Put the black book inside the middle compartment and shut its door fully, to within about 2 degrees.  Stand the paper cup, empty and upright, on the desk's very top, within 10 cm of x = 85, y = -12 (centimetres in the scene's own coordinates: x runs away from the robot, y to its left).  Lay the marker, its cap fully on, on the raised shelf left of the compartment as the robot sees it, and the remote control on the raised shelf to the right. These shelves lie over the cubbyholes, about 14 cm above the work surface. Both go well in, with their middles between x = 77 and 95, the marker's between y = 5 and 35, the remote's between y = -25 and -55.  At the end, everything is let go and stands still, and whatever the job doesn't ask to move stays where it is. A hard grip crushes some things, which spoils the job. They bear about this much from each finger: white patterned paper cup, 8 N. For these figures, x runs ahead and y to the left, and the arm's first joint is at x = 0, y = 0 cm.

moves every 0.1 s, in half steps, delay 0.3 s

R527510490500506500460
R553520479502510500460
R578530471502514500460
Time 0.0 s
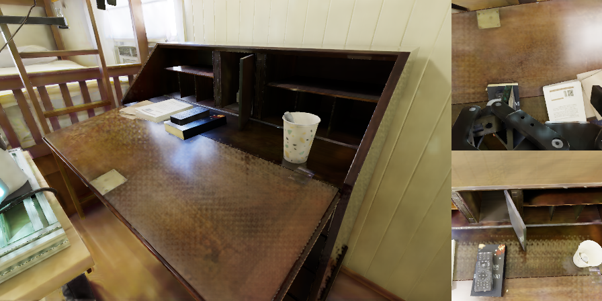C527 R420487423493599488432504573088e352414338

R570526476502512498460
R574528476502510498465
R575530479500510498475
R586532473502512498484
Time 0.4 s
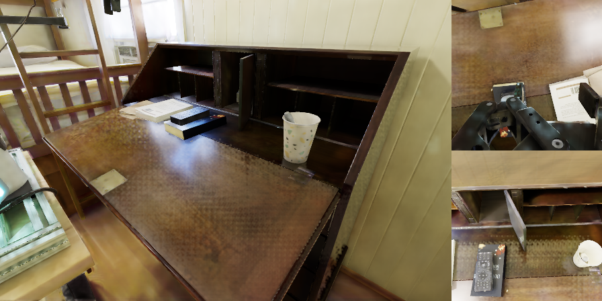C527 R426489421492599489436504577062e353414339

R569526478502508498494
R574526476502510498500
R580526477500510498500
R590526473500512498500
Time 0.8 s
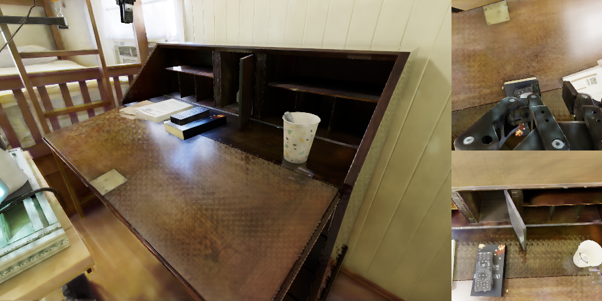C527 R436494417491599490442503582032e356413342

R573520480500508498500
R579520481502508498500
R585520481502508498500
R596522478502510498500
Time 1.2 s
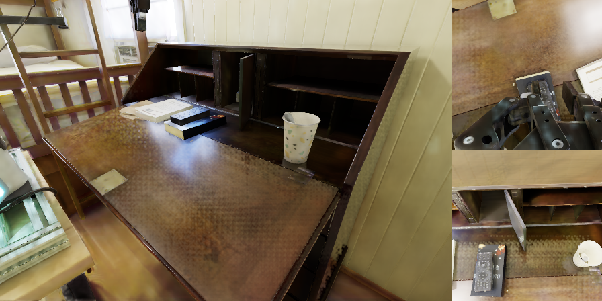C527 R446499412491599491448503585032e360412344

R579516481500508498500
R583518481500508500500
R587520481500508498500
R598522478500510498500
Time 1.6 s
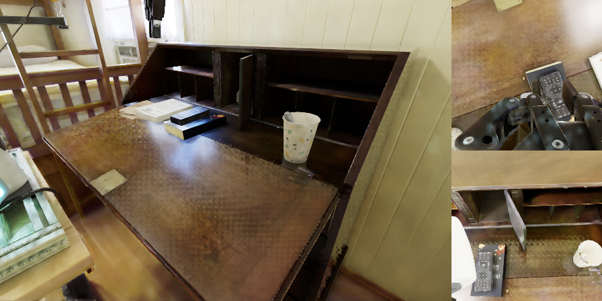C527 R456503409491599493453502588032e365412347

R581516481500508498500
R585520479500508500500
R589520479500508498500
R600524478500510498500
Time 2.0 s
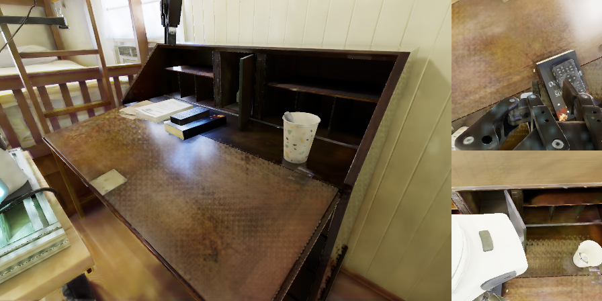C527 R466506405490599494459502591032e371412351

R581518485500506498500
R585520483502506500500
R589522483502508500500
R597524480504510500500
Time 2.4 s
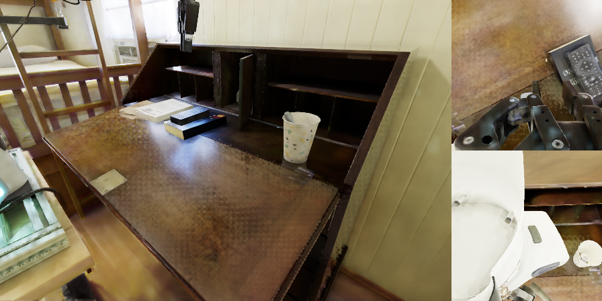C527 R476510401491599494464503593032e378413355

R581518487504508500500
R585522487504508500500
R589522487504508500500
R599524484504510498500
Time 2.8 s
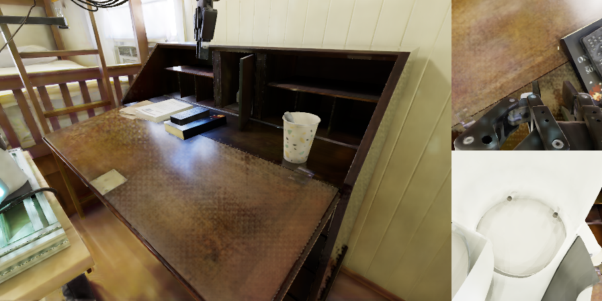C527 R486514397490599494469503595032e385415358

R583520487504508498500
R587522485504508500500
R591524485504508500500
R601524482504510500500
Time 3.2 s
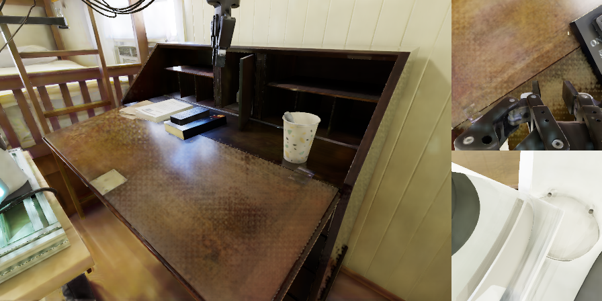C527 R496518393490599495475503597032e393417362

R585520487504506500500
R587522485502506500500
R589522483502506500500
R597524480502508500500
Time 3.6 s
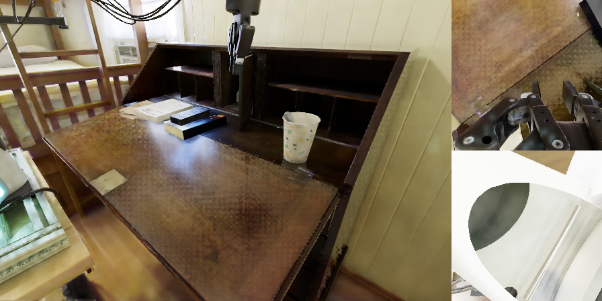C527 R507522390490599496480502598032e401421365

R581518485504506500500
R583520483504506502500
R585522481504508502500
R589520479502508502500
